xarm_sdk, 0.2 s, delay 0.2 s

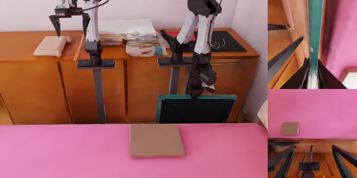R 274 -273 504, 46 1 -89, -1 -100 -1, 98. L 179 299 81, 0 -1 -100, 100 -5 0, 20. Camera 1131 -75 855, -80 4 -59, 5 100 0
right.set_servo_cartesian([274.3, -273.2, 504.0, -179.2, -27.5, -1.0])
right.set_gripper_position(850)
left.set_servo_cartesian([179.4, 299.4, 81.1, -179.9, 0.5, 87.1])
left.set_gripper_position(171)

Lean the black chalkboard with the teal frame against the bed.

right.set_servo_cartesian([274.3, -273.2, 504.1, -179.2, -27.5, -1.0])
left.set_servo_cartesian([228.7, 297.3, 69.1, -173.0, 0.1, 87.5])
left.set_gripper_position(177)
